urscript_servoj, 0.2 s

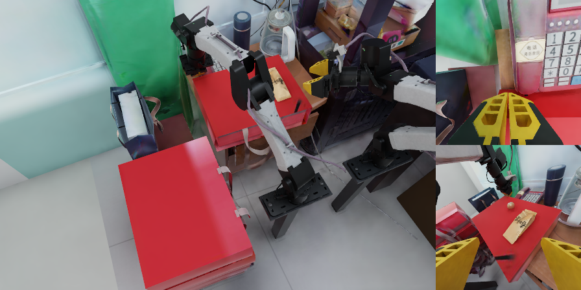R joints 3 53 24 3 -44 -1, 273 -20 191, 61 73 -31, 67 -68 -28, 94. L joints 14 142 136 -69 6 17, 529 269 93, 28 -3 -96, -6 -100 1, 0. Camera -241 468 916, 48 -16 -86, -38 -92 -4
servoj([0.0526, 0.9303, 0.4221, 0.0542, -0.7602, -0.0239]) # right
rq_move(0) # right
servoj([0.2508, 2.4830, 2.3767, -1.1997, 0.0987, 0.2999]) # left
rq_move(255) # left

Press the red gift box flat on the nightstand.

servoj([0.2527, 2.4456, 2.2816, -1.1530, 0.0977, 0.3016]) # left
